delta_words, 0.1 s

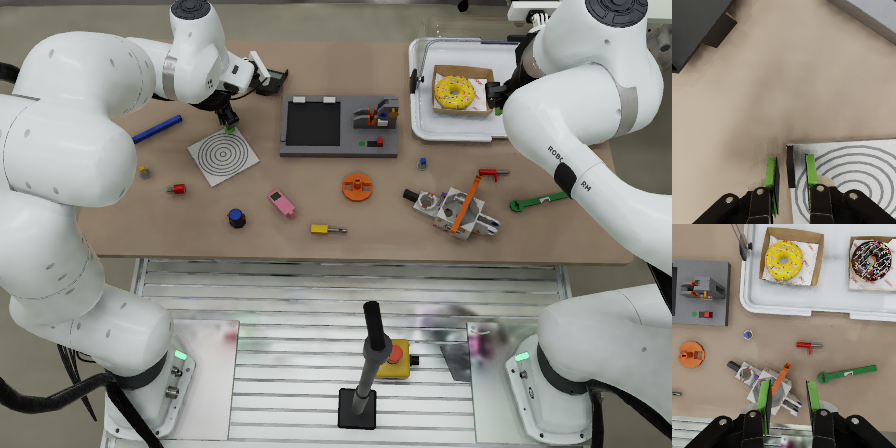R 302 760 572, -1 95 31, 100 0 6, 36. L -260 1029 729, -1 100 0, 55 0 -84, 28. Camera 1051, 0 91 42, 100 0 0

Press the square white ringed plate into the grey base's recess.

R tipaway 0 open 1 L tipaway 0 close 28
